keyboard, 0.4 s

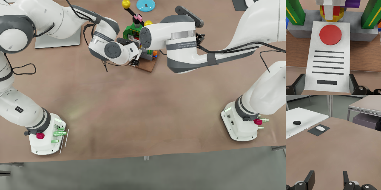R 241 683 613, 69 51 51, 62 -4 -79, 51. L -86 969 650, 15 89 43, 95 0 -33, 72. Camera 1057, -1 91 41, 100 1 0

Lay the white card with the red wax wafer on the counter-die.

R> x1 L> d9 f1 w22 x1
